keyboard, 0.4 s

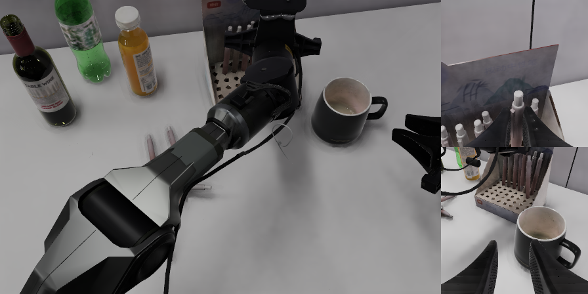R 263 527 330, -67 36 65, 70 0 71, 25. L 84 532 537, 8 40 91, 99 2 -10, 10. Camera 697, 0 87 50, 100 0 0

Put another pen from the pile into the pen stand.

R> x1 L> d2 f5 s1 x10
